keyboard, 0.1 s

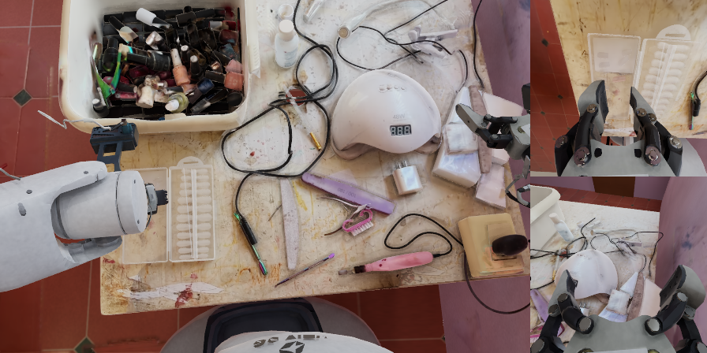R 348 663 316, -32 29 90, 94 1 33, 126. L -205 795 177, -3 97 25, 99 -1 14, 31. Camera 853, 0 96 26, 100 0 0

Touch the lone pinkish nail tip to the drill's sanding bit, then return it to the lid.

L> f2 w1 x1
